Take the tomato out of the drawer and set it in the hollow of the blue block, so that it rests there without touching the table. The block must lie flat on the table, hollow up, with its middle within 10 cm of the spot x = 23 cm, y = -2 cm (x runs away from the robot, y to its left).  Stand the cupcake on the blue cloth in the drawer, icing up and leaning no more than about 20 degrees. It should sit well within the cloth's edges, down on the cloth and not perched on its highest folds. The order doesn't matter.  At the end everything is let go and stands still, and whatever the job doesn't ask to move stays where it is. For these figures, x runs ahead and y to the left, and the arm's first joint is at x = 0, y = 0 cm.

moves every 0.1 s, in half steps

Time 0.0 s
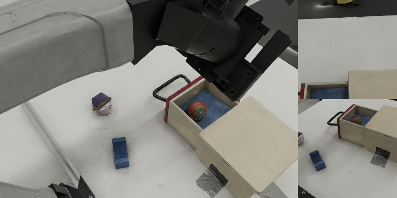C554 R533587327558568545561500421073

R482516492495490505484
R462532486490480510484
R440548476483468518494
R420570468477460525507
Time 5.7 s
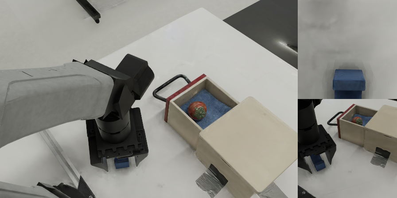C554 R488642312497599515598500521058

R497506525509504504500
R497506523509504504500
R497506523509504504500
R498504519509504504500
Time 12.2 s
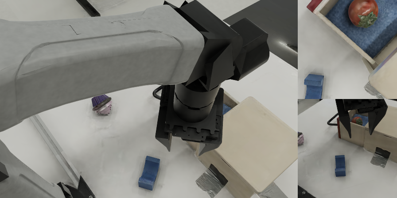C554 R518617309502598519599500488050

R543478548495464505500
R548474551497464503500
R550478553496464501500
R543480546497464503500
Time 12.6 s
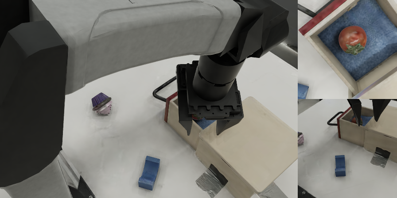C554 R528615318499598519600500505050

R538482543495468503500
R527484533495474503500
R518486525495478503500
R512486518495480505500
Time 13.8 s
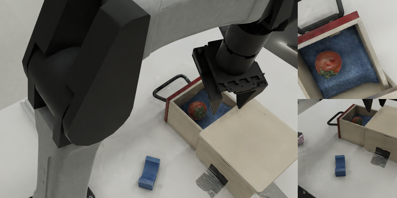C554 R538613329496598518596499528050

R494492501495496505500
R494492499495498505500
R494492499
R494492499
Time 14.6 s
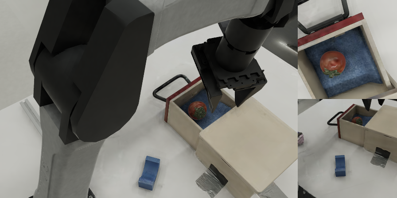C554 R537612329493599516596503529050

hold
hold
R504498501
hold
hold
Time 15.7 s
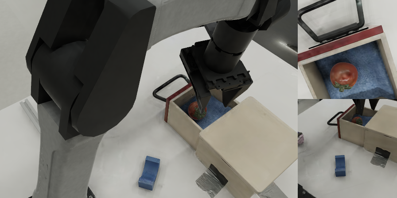C554 R532617332488598513593506535050

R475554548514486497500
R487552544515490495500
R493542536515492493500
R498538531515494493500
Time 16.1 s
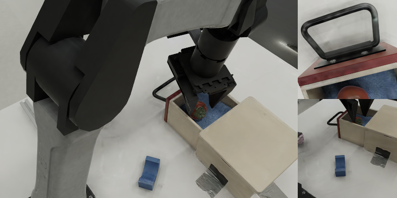C554 R528624336487598514591506540050

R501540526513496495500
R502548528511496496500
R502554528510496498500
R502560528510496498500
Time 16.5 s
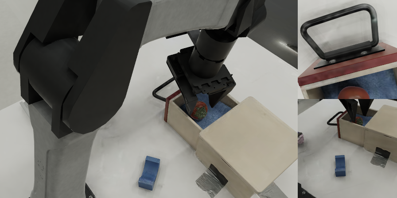C554 R528624336489598515591504540050

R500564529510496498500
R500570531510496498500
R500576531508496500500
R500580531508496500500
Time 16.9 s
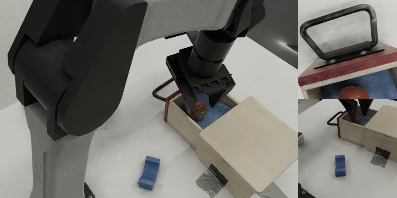C554 R528624336490598516591502541050

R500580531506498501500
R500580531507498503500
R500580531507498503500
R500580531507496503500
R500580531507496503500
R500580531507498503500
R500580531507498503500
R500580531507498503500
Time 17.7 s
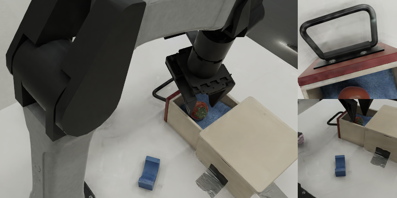C554 R528624336491598516591502541050

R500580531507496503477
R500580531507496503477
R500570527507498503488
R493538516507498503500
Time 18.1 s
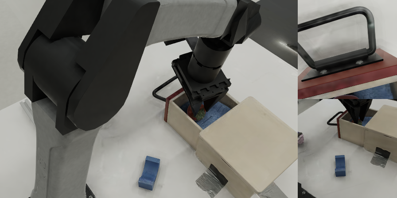C554 R529629338491598517591501541026

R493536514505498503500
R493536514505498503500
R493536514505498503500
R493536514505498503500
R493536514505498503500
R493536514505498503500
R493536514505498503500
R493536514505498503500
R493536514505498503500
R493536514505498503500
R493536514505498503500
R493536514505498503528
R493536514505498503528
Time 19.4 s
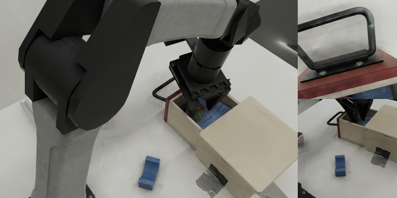C554 R530631339491598518591501542047

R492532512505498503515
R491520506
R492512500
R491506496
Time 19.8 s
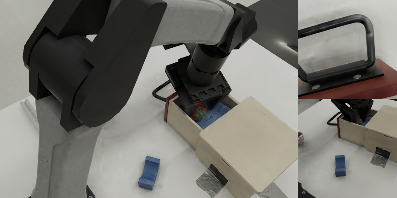C554 R530634341491598520590500543053

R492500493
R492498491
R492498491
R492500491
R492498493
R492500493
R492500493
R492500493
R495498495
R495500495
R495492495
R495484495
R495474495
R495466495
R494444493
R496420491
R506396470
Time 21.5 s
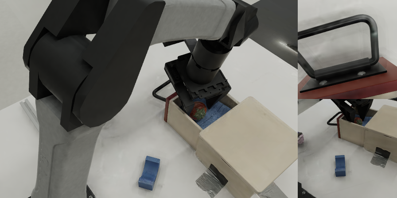C554 R528631339488598518590504543052

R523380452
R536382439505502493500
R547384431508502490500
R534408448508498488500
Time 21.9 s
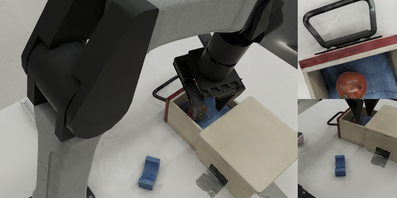C554 R531621331485597516591508540052

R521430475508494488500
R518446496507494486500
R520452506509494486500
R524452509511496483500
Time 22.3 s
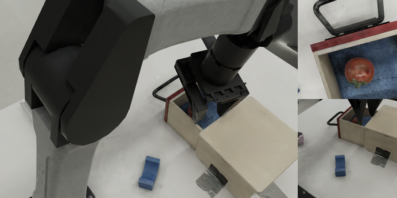C554 R530619327482597515591510541052

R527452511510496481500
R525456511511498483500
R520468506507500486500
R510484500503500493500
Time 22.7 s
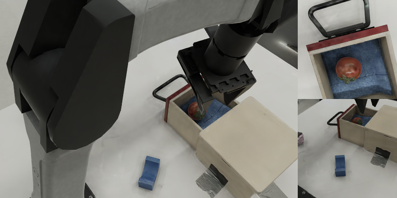C554 R533612329489597520591502542052

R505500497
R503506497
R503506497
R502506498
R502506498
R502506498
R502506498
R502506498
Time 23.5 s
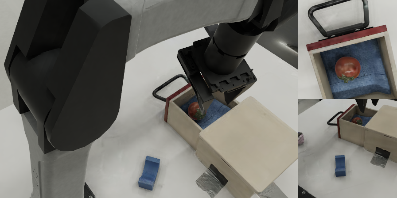C554 R533612329489597520590501543052

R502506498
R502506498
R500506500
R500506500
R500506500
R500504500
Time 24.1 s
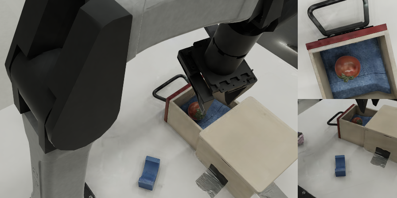C554 R533612329489597520590501543052

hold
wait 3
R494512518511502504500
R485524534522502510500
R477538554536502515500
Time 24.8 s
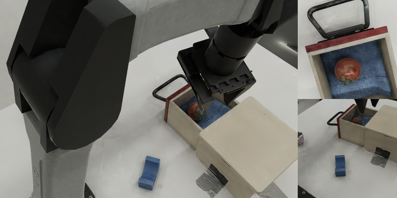C554 R532614330487597522590502543052

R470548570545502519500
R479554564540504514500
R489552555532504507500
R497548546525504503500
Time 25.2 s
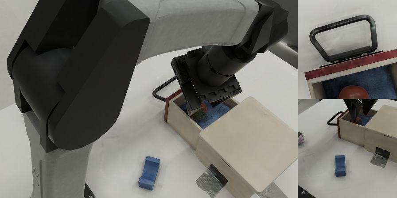C554 R528623335480592533591505542052

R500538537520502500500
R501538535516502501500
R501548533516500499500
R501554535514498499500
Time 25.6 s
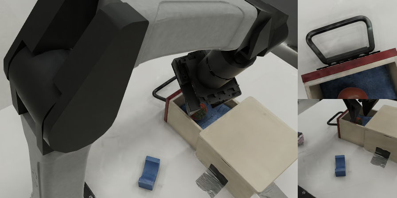C554 R528623335481592535592504539053

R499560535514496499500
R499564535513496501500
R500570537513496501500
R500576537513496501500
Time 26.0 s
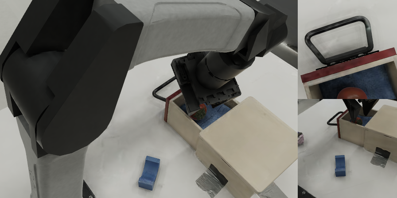C554 R528623335483591536592502539053

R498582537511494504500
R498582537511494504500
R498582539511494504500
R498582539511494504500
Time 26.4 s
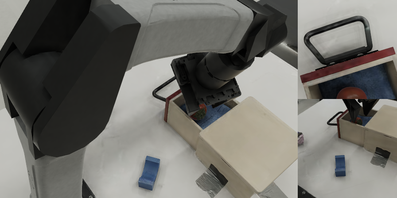C554 R529623335483591537593502538053

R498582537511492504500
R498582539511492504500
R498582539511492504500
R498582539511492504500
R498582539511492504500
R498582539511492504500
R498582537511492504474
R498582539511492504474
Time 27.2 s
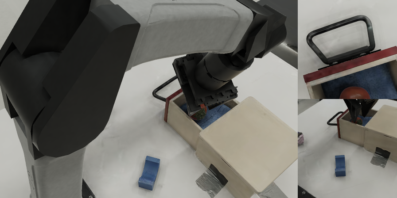C554 R528624335482591536593503537031

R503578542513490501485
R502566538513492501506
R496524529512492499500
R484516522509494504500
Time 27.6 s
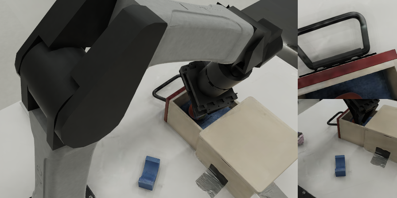C554 R530631337483591537592502538028

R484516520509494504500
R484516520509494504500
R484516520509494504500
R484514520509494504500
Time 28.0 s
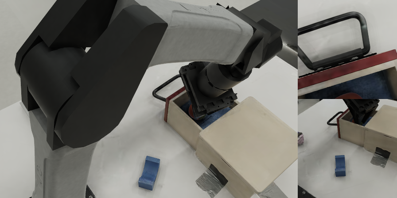C554 R530632337483591537592502538027

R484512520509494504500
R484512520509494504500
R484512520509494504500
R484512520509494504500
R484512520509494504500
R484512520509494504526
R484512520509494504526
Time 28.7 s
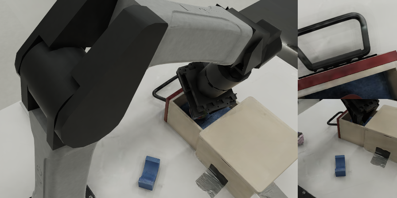C554 R531632339483591539592500539047

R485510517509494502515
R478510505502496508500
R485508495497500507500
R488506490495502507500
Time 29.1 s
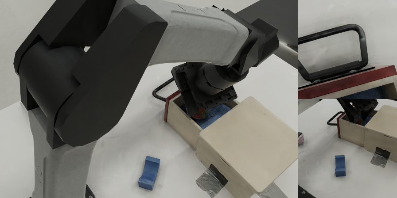C554 R530632341483589542591498542053

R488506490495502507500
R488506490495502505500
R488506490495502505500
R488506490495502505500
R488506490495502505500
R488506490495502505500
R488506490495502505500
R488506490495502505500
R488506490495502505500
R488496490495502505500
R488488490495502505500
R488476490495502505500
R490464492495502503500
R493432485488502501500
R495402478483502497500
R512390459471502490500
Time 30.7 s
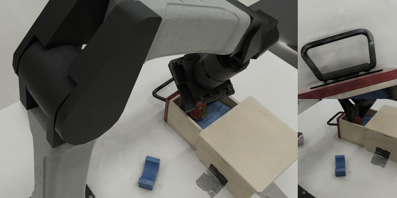C554 R527627340478590538590504543053

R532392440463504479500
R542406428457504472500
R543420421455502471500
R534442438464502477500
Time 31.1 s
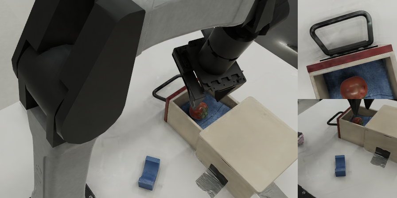C554 R530616333484596523591506542053

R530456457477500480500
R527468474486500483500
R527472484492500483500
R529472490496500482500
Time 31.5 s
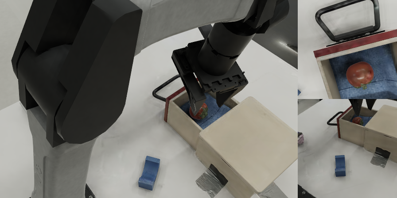C554 R530615330485598516591508541053

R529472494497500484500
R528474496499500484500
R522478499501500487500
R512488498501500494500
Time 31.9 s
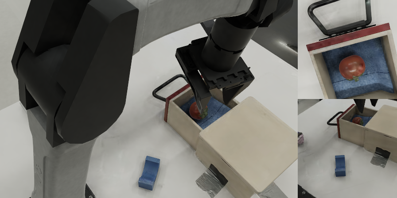C554 R532612329490598514591504541053

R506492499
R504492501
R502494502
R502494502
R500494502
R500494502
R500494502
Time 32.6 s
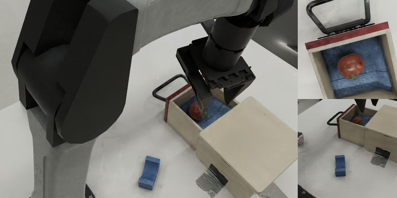C554 R533612329490599514591503542053

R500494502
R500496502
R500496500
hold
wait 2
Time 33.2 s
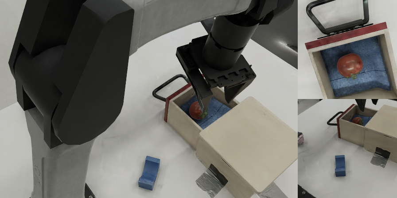C554 R533611329491599515591502542053

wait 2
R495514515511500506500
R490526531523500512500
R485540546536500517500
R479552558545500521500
